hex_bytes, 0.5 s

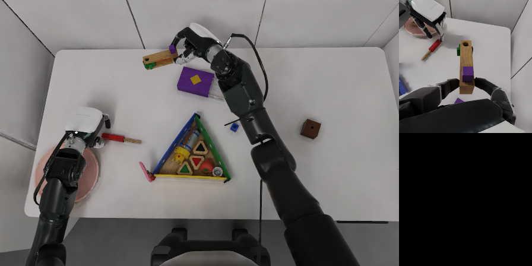R -95 684 462, -75 63 -18, -25 -1 97, 20, tips -11 132 169, -8 176 167, -14 119 104, -35 126 109, -55 129 107. L -321 811 270, 0 100 0, 17 0 98, 42, tips 3 118 176, 1 182 172, 10 120 106, 31 124 110, 49 127 105. Camera 849, -3 95 32, 100 3 0

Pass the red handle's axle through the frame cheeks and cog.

800800800800800800FFF8008008008008008008008008008008008008008008007FD7ED8C18187FC81599A800800800800800800800800800800800800800800800
